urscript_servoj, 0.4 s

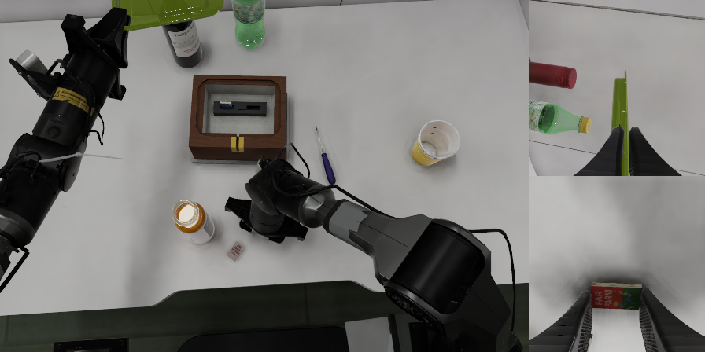R joints 49 123 -77 12 53 67, 222 3 16, -15 8 -99, -42 -91 -2, 31. L joints -12 86 -57 16 -19 -110, 466 187 325, 95 -30 -13, 16 7 99, 3. Camera 97 7 862, 26 -1 -97, -4 -100 0
servoj([0.8511, 2.1435, -1.3410, 0.2167, 0.9324, 1.1642]) # right
rq_move(175) # right
servoj([-0.2156, 1.4991, -1.0009, 0.2713, -0.3285, -1.9139]) # left
rq_move(246) # left

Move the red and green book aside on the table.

servoj([0.7274, 1.8329, -0.9859, 0.1388, 0.9039, 0.7803]) # right
rq_move(202) # right
rq_move(255) # left
